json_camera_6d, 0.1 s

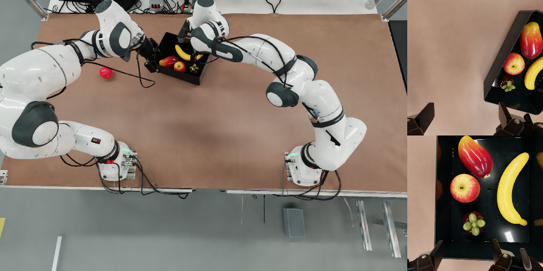R -46 -445 1164, -16 27 95, 33 -89 31, 70. L -212 -352 1017, 36 25 90, 2 -96 26, 88. Camera 1176, -1 -27 -96
{"right": {"position": [-0.046, -0.445, 1.164], "rotation": [-0.929, -0.366, -0.052, 0.334, -0.890, 0.310], "gripper": 0.070}, "left": {"position": [-0.212, -0.352, 1.017], "rotation": [-0.933, 0.080, 0.352, 0.017, -0.964, 0.264], "gripper": 0.088}}

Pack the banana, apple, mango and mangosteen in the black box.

{"done": true}
